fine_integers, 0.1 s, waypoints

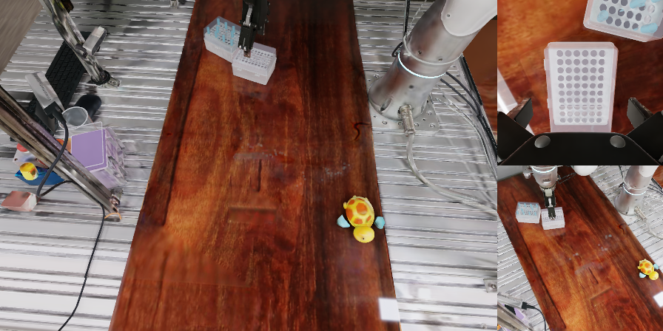R 436 -96 98, 0 0 -100, -32 -95 0, 96. Camera 399 597 691, 4 -45 -89, -100 -7 0
43627,-9631,9785,-30979,5174,35,9570

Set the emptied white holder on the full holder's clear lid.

43335,-9737,6589,-31006,5188,77,9600
